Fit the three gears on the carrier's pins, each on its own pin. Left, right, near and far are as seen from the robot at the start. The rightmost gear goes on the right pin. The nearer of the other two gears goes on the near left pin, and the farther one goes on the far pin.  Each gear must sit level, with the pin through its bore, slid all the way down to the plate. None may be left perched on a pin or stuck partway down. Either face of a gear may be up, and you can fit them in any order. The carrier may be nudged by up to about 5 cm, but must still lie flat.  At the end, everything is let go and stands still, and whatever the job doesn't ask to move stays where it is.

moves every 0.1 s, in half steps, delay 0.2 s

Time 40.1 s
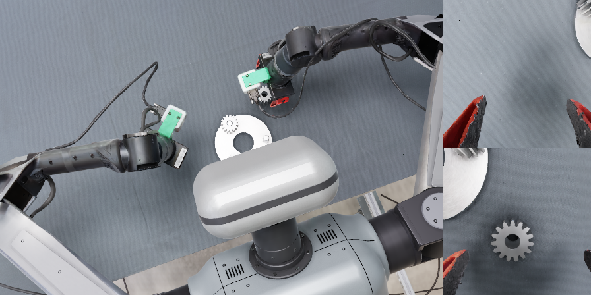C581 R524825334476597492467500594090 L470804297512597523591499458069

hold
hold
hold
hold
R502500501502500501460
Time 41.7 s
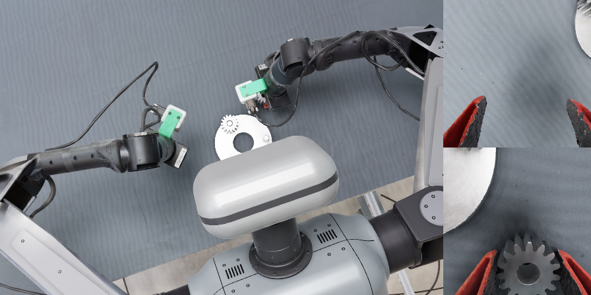C581 R523825331476597490466501594042 L470804297512597523591499458069

R506456470
R503482492
R502496505
R501494503
R501494503
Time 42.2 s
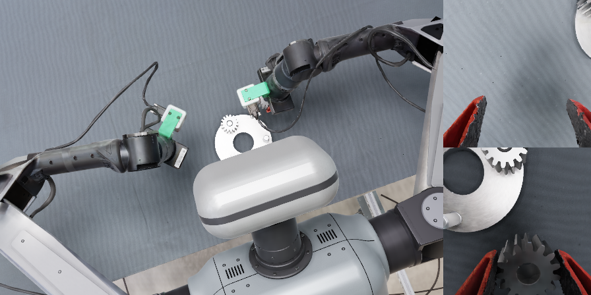C581 R524816326476597490466501594042 L470804297512597523591499458069

R501496503
hold
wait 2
R500500494
R504502476499506497490
R508502454499514496490
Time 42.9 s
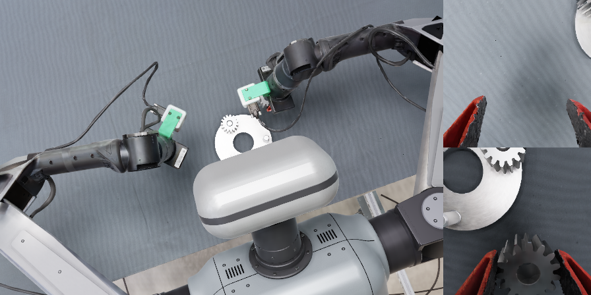C581 R524816326476597491466500594042 L470804297512597523591499458069

R511504434499516497490
R512502424500516500490
R515500423499518502490
R514494431499518502490
R514494443499516504490
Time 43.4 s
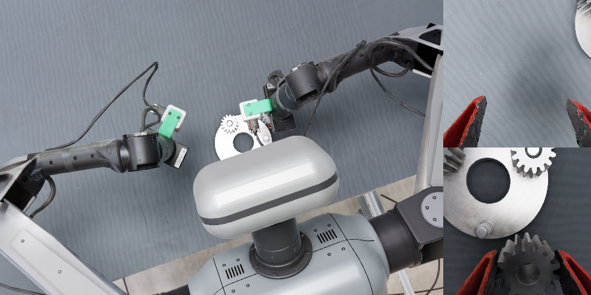C581 R527815313476597496484500599042 L470804297512597523591499458069

R506496464499508504490
R504502482
R502504494
R501504496
R501504496
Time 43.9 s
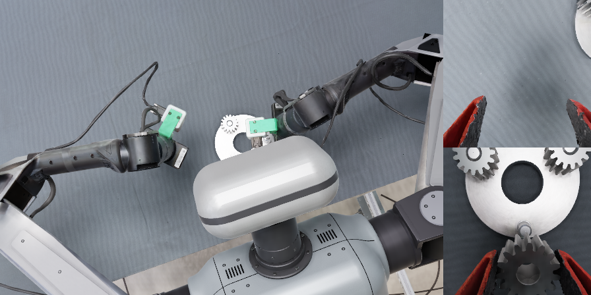C581 R528813305474597498491500600042 L470804297512597523591499458069

R501502496
R499502496
hold
R494504498
R489504500
R487506502
R485506501
R487504502
R491506501
R493508502
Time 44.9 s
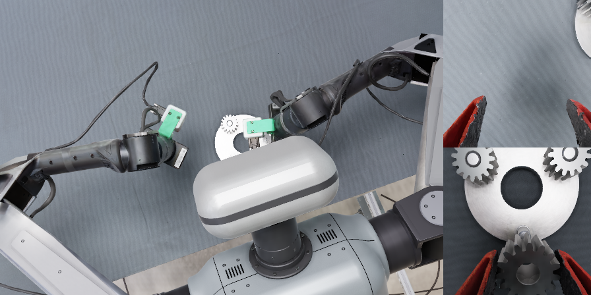C581 R526814305474596498491500600042 L470804297512597523591499458069

R495510502
R493508502
R494508500
R494508500
R496508501
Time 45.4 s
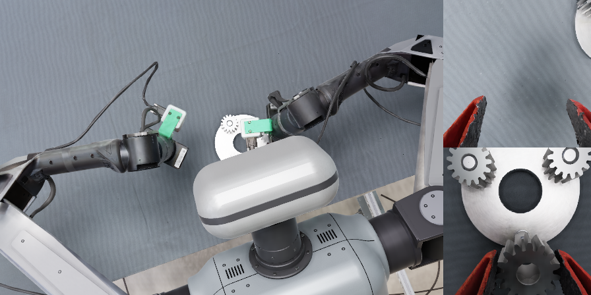C581 R525815305474596498492500600042 L470804297512597523591499458069

R495508502
R496508501
R497508501
R497510501
R497510501
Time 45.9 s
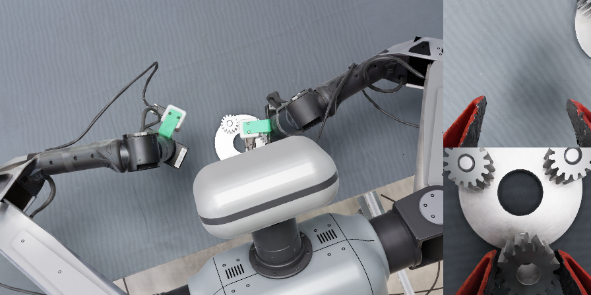C581 R525817305474597498492500600042 L470804297512597523591499458069

R497508501
R497504501
hold
hold
hold
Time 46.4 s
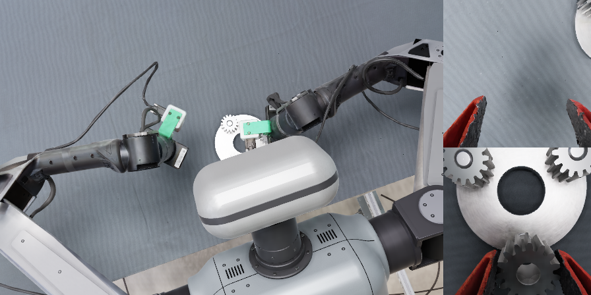C581 R525818305474597498492500600042 L470804297512597523591499458069

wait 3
R498502499
R499506497
R497508497
R499506497
R499506497
R500506500
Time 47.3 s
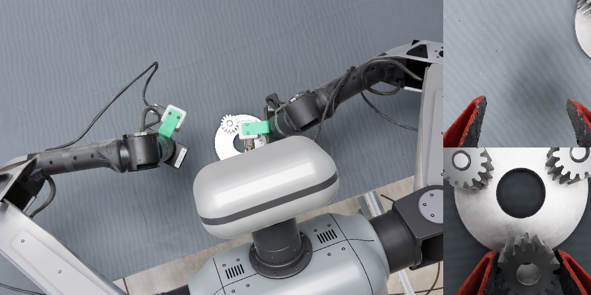C581 R525820305474597498492500600042 L470804297512597523591499458069

R500508500
R500508500
R501508498
R500508500
R500508500
